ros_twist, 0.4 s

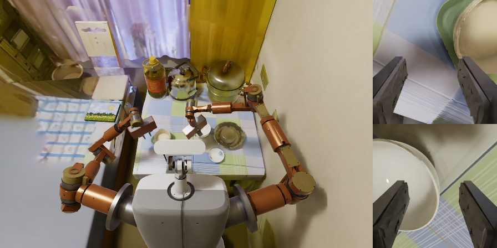R 485 -73 114, 18 -17 -97, -60 76 -24, 31. L 446 248 146, 4 -6 -100, 50 -87 7, 32. Camera -181 -37 1265, 54 3 -84, 1 -100 -2

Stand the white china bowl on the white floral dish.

right_twist: {linear: {x: 0.084, y: 0.048, z: 0.017}, angular: {x: 0.13, y: 0.15, z: -0.33}}
right_gripper: {position: 0.031}
left_twist: {linear: {x: 0.000, y: 0.000, z: 0.000}, angular: {x: 0.00, y: 0.00, z: 0.00}}
left_gripper: {position: 0.033}
